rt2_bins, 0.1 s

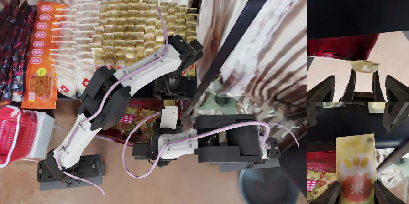R 155 -52 -1, 78 -20 -60, -19 -98 8, 34. L 208 -53 51, -30 6 -95, -19 -98 0, 57. Camera -25 25 840, 27 -3 -96, -10 -100 0

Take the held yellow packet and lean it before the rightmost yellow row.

0 128 128 128 128 128 128 165 128 128 128 128 128 128 89
